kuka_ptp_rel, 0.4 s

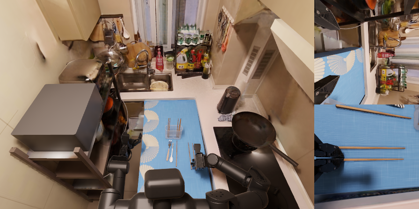R joints -41 -64 66 -110 -120 35 -59, 383 -259 17, 24 -1 -97, -1 -100 1, 6. L joints -1 9 0 -119 8 43 -6, 584 220 190, 95 -15 -28, -15 -99 1, 108. Camera -106 -5 1306, 66 3 -75, 2 -100 -3

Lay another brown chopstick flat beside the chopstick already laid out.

R: PTP_REL {A1 0.23, A2 -0.02, A3 0.02, A4 0.03, A5 0.45, A6 -0.26, A7 0.48}
R: GRIP(17.1)
